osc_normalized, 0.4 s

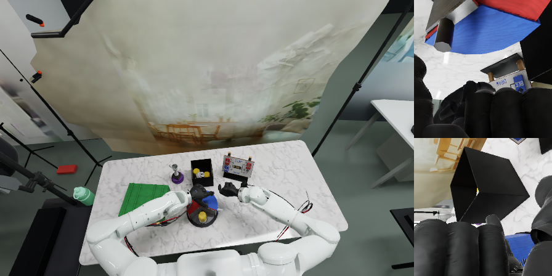R 470 -145 173, 69 -3 -72, -9 -99 -5, 58, tips -12 -102 206, -9 -176 205, -9 -122 125, 3 -126 100, 12 -120 79. L 380 -13 182, -25 -40 -88, 85 -52 -1, 62, tips -41 102 221, -32 175 205, -22 124 120, -8 125 110, 5 126 101. Camera -46 -7 1296, 62 -4 -78, -10 -99 -3

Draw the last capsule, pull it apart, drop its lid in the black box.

[-0.222, 0.130, 0.089, 0.030, 0.074, 0.153, -0.28, 0.000, 0.000, 0.000, -0.005, -0.007, 0.001, 0.000, 0.000, 0.000, 0.000, 0.000, 0.000, 0.000, 0.000, 0.000, 0.090, 0.160, 0.120, -0.292, 0.155, 0.057, -0.38, 0.000, 0.000, 0.000, 0.000, 0.000, 0.000, 0.000, 0.000, 0.000, 0.000, 0.000, 0.000, 0.000, 0.000, 0.000]
